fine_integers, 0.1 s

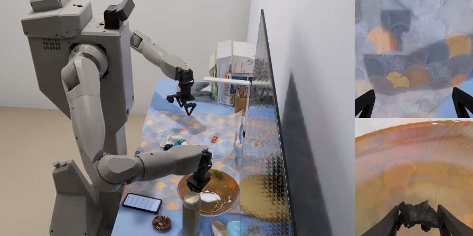R 470 -275 45, -8 4 -100, 53 85 -1, 45. L 375 289 105, 0 -1 -100, -48 88 -1, 89. Camera 497 -1544 1304, -7 82 -56, 100 9 0
46974,-27452,4540,-8368,-29386,-280,4526,37479,28893,10491,7814,-30415,160,8914

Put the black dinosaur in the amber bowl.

47069,-27224,3162,-8292,-29419,-346,479,37477,28871,10505,7802,-30420,168,8914
